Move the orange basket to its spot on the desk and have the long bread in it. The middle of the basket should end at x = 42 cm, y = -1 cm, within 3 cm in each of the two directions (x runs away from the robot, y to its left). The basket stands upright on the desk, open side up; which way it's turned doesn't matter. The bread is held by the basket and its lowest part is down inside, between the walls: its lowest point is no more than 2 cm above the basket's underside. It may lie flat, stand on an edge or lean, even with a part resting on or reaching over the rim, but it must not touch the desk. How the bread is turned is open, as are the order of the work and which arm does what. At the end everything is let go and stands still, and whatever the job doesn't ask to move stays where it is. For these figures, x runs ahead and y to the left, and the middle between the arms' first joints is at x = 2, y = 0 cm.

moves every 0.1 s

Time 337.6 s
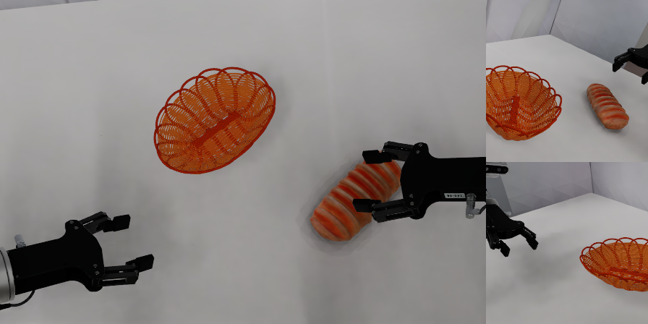C566 R535669314413546516526516595062e584613257 L469675297583543536552469420061e435616236

R502502502502496496500 L500501508496495501472
R504504503504491492500 L500502515491491502472
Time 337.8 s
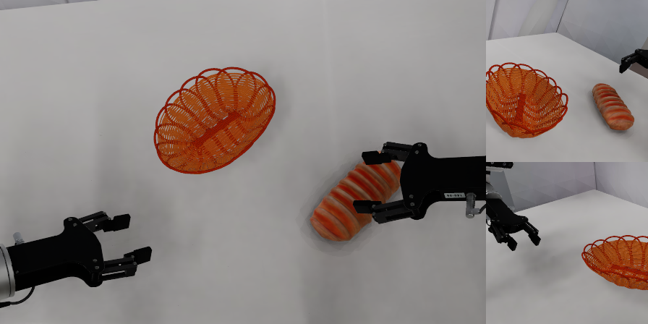C566 R535670314413548513522514596062e585613258 L468676299580546538556465424045e436616236

R506505506506488489500 L502502520489488503482
R507506507507487488500 L502502521489487503500
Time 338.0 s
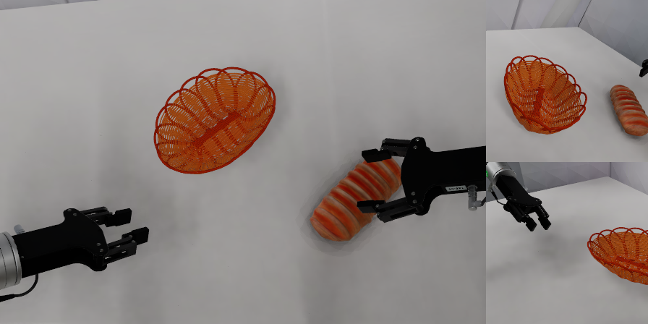C566 R536671315417554508514508599062e586610262 L468676303576551541563460433034e441617235

R507505508507487488500 L503502522489487503500
R508505508507487488500 L502502522488487503500
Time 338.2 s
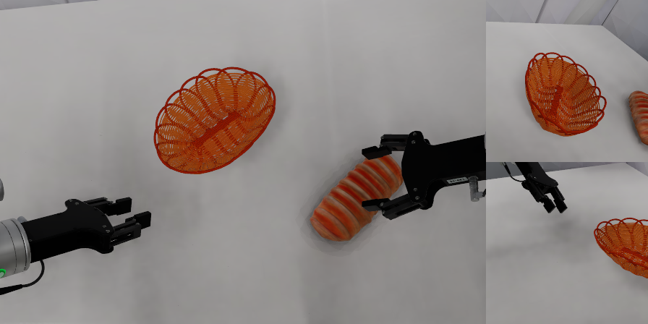C566 R537673316421561503505502600062e586608266 L468677308571556543570455444034e445618235

R508505508507487488500 L502501523489487504500e505502495
R508505507507487488500 L501501523489487504500
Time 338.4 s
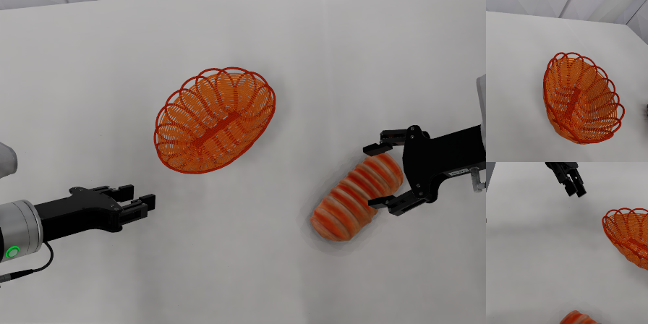C566 R539674317426567499496497600062e586606269 L468677312565562544576452455034e446618234

R507505507507487488500 L498502522489487503500
R507505508507488488500 L497502522489487504500
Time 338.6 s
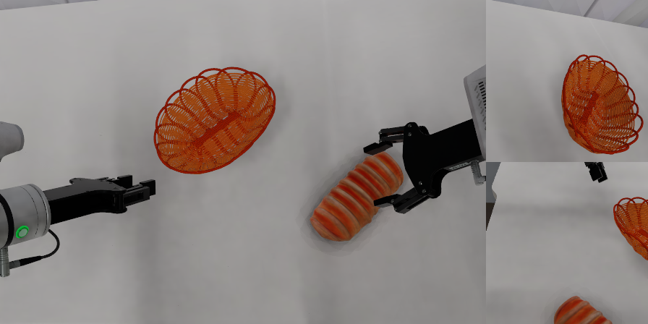C566 R540675318432573495486493599062e585604271 L468678316559567545580450468034e446618235

R507505509507487488500 L500502523489488504500
R507505508507487488500 L500502524489488504500
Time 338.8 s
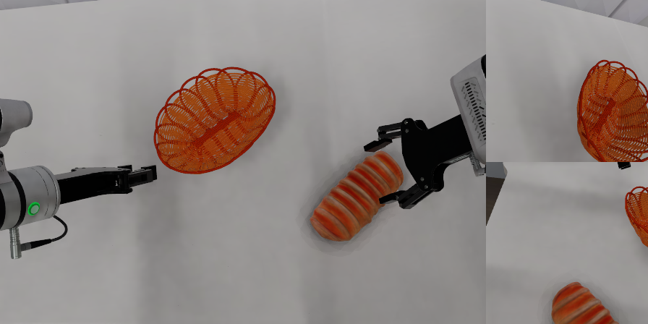C566 R541676320439579493476490597062e584602273 L467678321553572544584449481034e446617237

R507505508507487488500 L501503523489488504500
R507505507507487488500 L504503523489488504500e495492518
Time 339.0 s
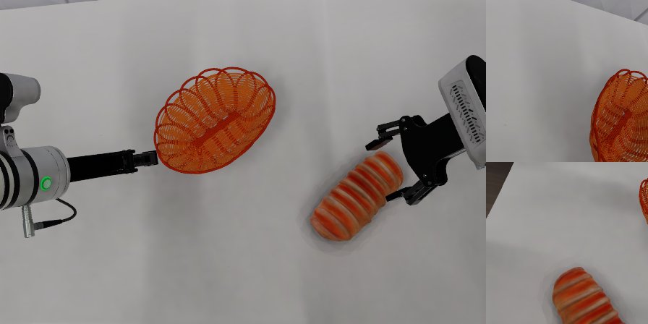C566 R543678321447584492467488593062e582601275 L468679325548577542586450494034e447616241

R506505507507487488500 L504505520489489504500e493491519
R504505507506488489500 L499505518492491504500
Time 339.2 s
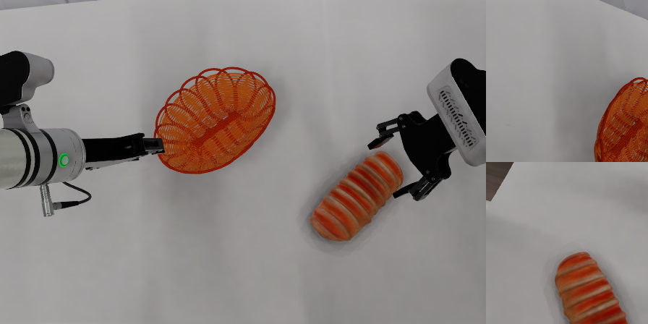C566 R545679322455589491457487589062e581601276 L468680329543581540587452505034e445614245

R501503504504492493500 L499503512495494503500
R501503505505491493500 L501500506
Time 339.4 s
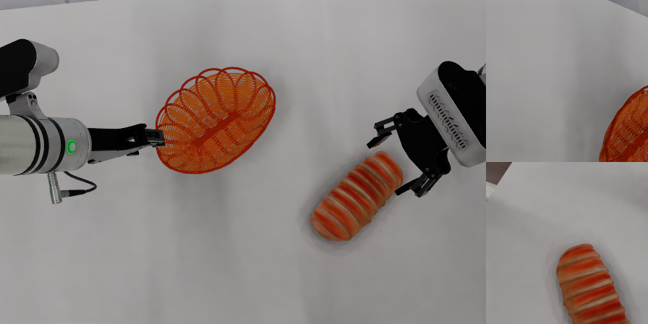C566 R545679323460591492451486586062e580600277 L468681331540583539588453509034e445613247

R504506505506489490500 L500499502e487498500
R501503504504492493500 Le484499498
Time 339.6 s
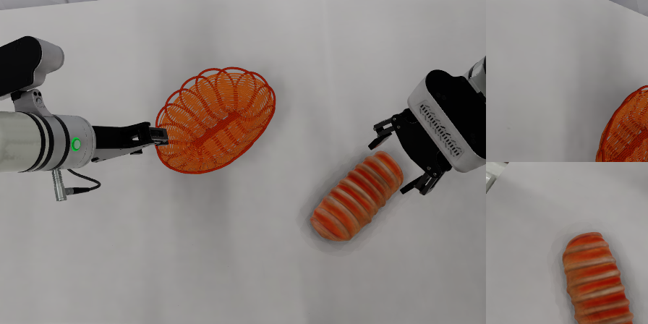C566 R546680324466594493445487582062e579601277 L469681331540583538588453509034e444613247

R500503503503493495500 L496500501
R502504503504492494500 L496500502
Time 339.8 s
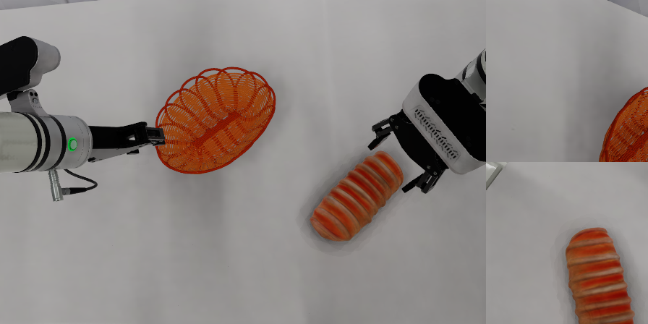C566 R547681324471595493440487579062e578600277 L468681331540583539588453509034e442613247

R501504504504492493500
R500503503503495496500 Le487498499
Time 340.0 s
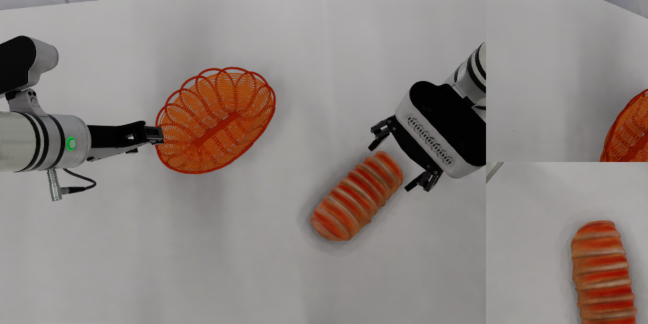C566 R547682325475597494436488576062e577601277 L468681331540583539588453509034e441613247

R500502503503495496500 Le484498498
R502504503503494494500 L496500500
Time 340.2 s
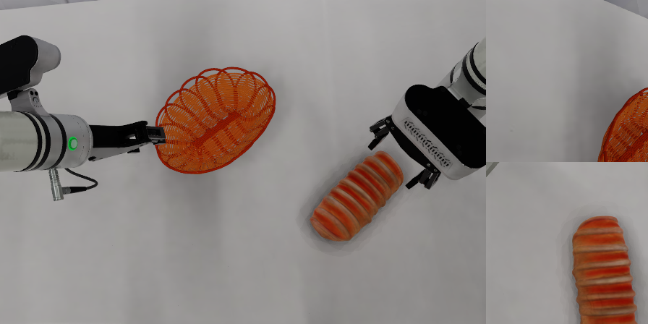C566 R548682325478598495433489573062e576601277 L468681331540583539588453509034e439612246

R501505503504493493500
R499502503503495496500 L502501499
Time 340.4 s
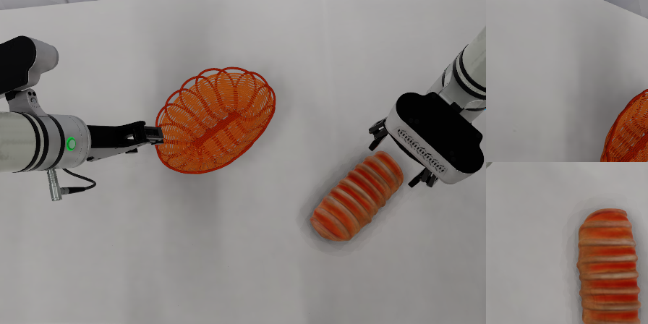C566 R548683326483598497429490570062e576601277 L468681331540583539588453509034e439612246

R498501500 Le491498500
Le492498500
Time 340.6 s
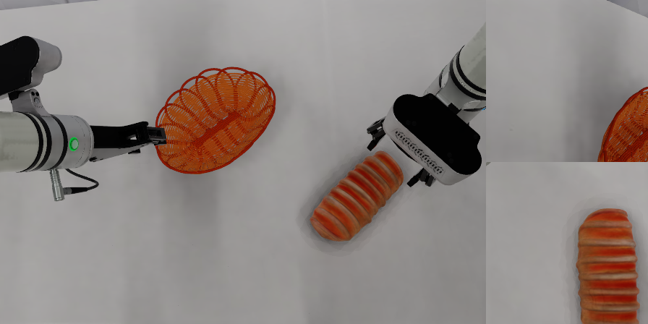C566 R548683326483599497429490569062e575601277 L468681331540583539588453509034e438612246

hold
hold
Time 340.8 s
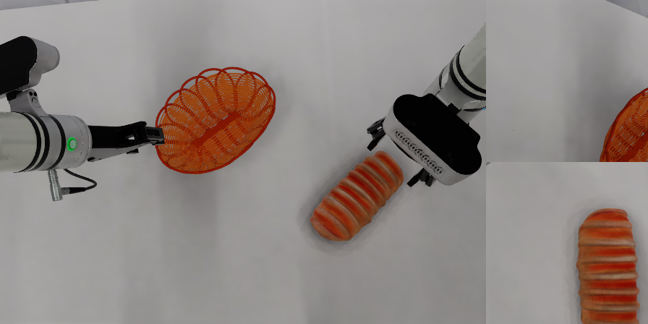C566 R548683326483599497429490569062e575601277 L468681331540583539588453509034e437612246

hold
hold
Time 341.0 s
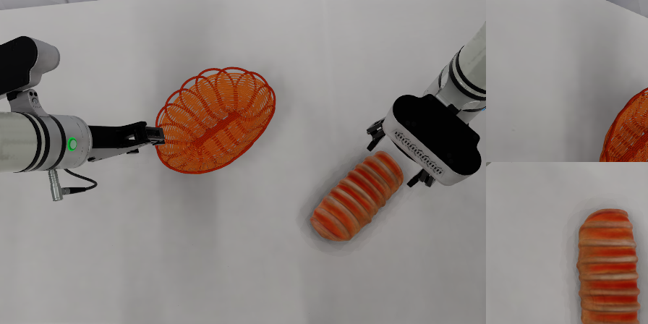C566 R548683326483599497428490569062e575602277 L468681331540583539588453509034e437612246

hold
hold
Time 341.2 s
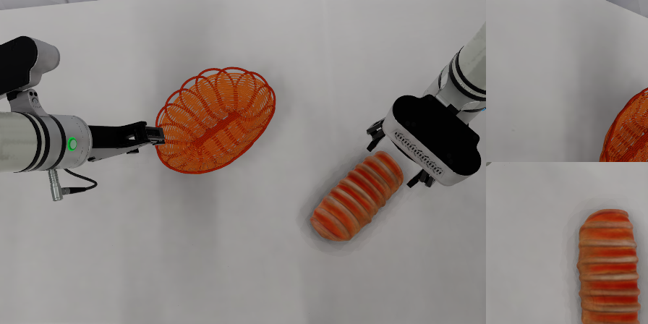C566 R548683326483599497428490569062e575602277 L468681331540583539588453509034e437612246

hold
R498509501 L504508503
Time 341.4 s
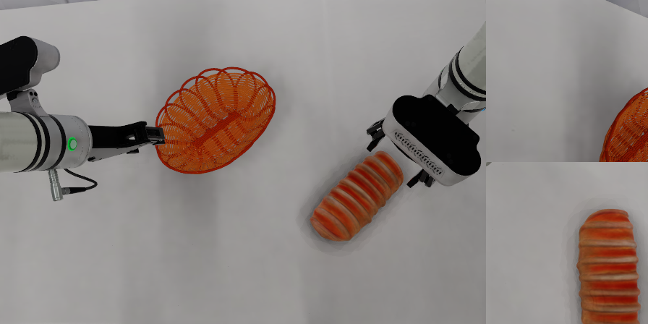C566 R548684326483599497428490569062e575602277 L468681332540583539588453509034e437612246

R497519501 L507517506
R496520501 L510517507
